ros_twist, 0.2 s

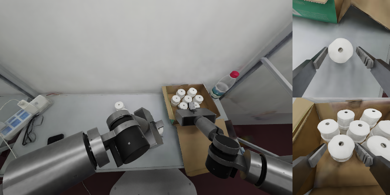R 529 -154 62, 76 4 -65, 5 -100 0, 56. L 409 -4 59, 15 -47 -87, -95 -32 1, 59. Camera 260 78 584, 54 -5 -84, -4 -100 4

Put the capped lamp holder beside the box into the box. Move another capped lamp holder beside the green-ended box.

right_twist: {linear: {x: -0.009, y: -0.002, z: 0.029}, angular: {x: 0.00, y: 0.00, z: 0.00}}
right_gripper: {position: 0.062}
left_twist: {linear: {x: -0.012, y: 0.007, z: 0.023}, angular: {x: 0.00, y: 0.01, z: 0.00}}
left_gripper: {position: 0.059}
